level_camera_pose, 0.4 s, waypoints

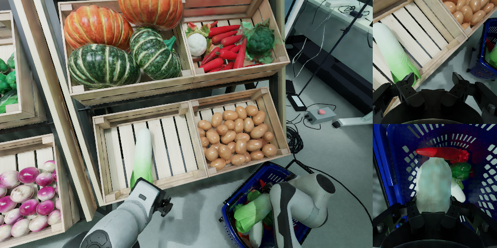R 445 897 231, -16 98 9, 60 17 -78, 62. L -85 668 192, 22 79 57, 88 9 -47, 85. Camera 1246, 3 79 61, 100 -3 0
R611724308484598509560517422062 L479667298522579557588509453085

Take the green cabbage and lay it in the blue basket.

R614750312489599504563510423022 L465669307500575566598512486085
